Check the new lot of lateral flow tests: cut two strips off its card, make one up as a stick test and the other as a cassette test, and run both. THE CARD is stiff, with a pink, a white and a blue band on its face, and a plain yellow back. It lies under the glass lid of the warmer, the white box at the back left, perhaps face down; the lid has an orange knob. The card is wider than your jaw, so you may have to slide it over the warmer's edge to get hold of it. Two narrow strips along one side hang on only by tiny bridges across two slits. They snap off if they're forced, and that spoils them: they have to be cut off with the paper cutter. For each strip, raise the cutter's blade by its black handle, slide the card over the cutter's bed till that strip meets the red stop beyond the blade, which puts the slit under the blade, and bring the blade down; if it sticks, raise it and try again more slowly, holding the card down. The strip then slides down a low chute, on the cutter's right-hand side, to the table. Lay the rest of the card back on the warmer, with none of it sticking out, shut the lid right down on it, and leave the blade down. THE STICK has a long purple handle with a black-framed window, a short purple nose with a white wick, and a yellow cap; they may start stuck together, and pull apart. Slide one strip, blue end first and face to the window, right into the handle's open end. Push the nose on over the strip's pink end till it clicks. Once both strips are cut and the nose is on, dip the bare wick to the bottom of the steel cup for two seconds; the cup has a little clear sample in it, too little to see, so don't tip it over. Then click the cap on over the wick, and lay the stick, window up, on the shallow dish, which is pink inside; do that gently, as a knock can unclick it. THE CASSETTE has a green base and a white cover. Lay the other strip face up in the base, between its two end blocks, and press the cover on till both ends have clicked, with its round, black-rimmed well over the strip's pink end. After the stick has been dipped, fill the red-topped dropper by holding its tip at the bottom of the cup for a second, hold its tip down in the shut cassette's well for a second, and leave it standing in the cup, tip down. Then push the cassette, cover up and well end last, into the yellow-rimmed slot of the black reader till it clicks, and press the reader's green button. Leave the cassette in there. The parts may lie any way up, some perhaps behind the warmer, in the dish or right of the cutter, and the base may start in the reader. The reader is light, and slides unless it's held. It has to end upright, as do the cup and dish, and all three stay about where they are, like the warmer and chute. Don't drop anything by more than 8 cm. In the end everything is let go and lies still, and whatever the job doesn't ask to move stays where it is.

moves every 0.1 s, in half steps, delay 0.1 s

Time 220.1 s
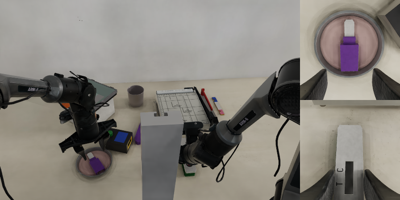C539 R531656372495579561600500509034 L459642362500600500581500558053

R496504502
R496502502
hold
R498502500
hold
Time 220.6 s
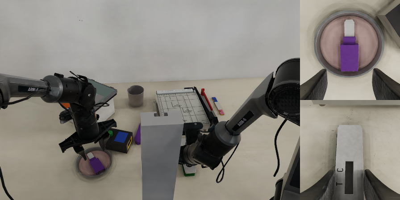C539 R531656372495579561600500509034 L459642362500600500581500558053

R498504496
R501504494
R502504496
R506504499
R508504501
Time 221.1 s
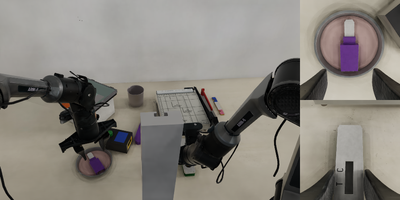C539 R531656372494579561600500509034 L459642362500600500581500558053

R506504503
R504504502
R502504502
R500504500
R498502500
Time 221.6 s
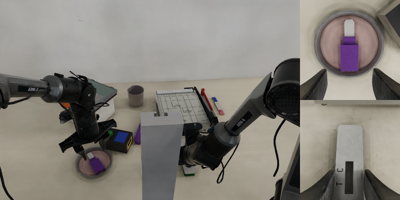C539 R531657372494579561600500510034 L459642362500600500581500558053

R498502498
R498500496
R500502498
R504502500
R504504500
R504504500
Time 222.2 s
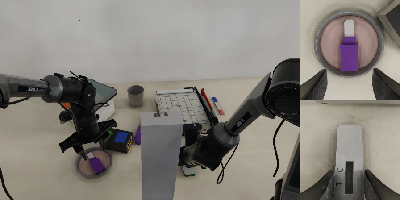C539 R530657372494579561600500510034 L459642362500600500581500558053

R504504500
R504504500
R504504500
R504504498
R504504498
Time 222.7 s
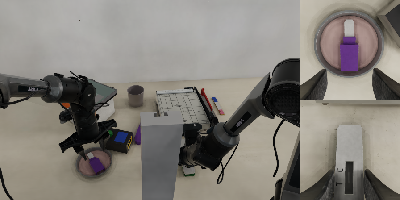C539 R530657372494579562600500510034 L459642362500600500581500558053

R504504498
R504504498
R504504498
R504504498
R504504498
R504504498
R504504498
R504504498
R504504498
R504504498
R504504498
R504504498
R504504498
R504500498
R504496498
R502488498
R502478500
R498472500
R492470501
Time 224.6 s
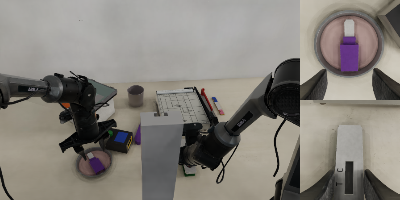C539 R532656372496579561599498510034 L459642362500600500581500558053

R492476503
R494482503501500506490
R512486505501500506490
R530488505
R538492503
